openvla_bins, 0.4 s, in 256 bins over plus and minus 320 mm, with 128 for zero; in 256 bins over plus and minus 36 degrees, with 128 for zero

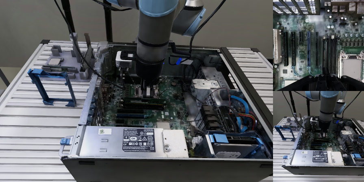R 27 24 544, -5 69 72, 1 -72 69, 3. Camera 482, 5 -69 -72

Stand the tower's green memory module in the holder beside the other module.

120 114 117 128 128 128 0
